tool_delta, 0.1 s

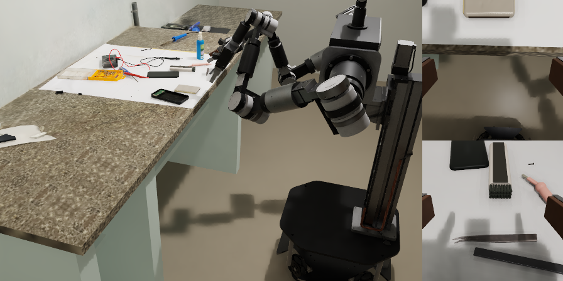R -1 699 1910, -85 52 9, 11 0 99, 74. L 17 698 1683, -45 88 14, 29 0 96, 74. Base. Camera 778, 0 51 86, 100 0 0

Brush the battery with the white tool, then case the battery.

R500500500 L500500500500500500500 B510500500
